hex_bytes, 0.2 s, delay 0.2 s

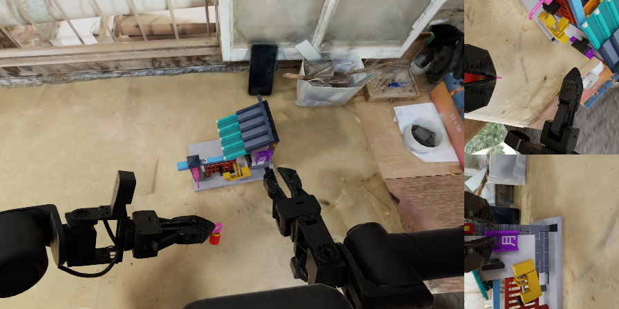R 104 580 214, -17 50 85, -98 -1 -19, 14. L -50 597 84, 87 47 14, 43 -60 -67, 2. Camera 718, 0 91 40, 100 0 0

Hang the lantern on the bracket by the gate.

800800800800800800D848DA6CD77D6E5A02994FFF
